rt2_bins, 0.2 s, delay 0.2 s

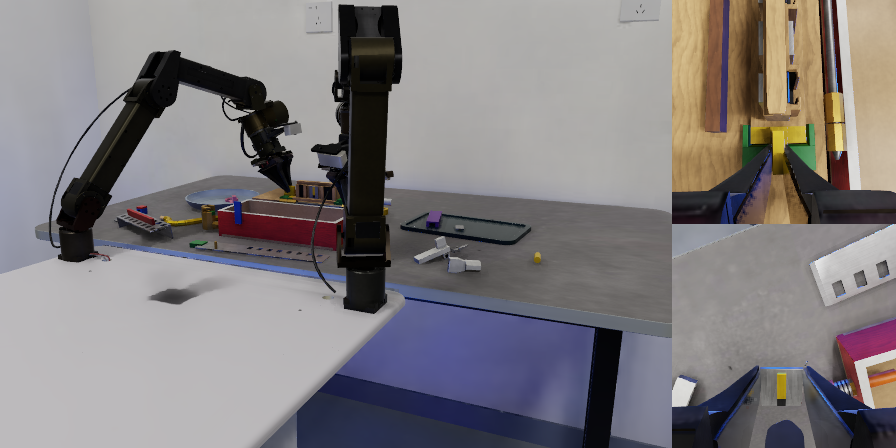R 225 -193 100, 0 0 -100, 34 94 0, 27. L 427 70 85, -1 -49 -87, -100 2 0, 7. Camera -817 -631 371, 88 40 -26, 41 -91 -1

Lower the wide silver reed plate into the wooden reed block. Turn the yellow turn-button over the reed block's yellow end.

0 128 128 128 128 129 128 255 128 128 128 129 128 129 255
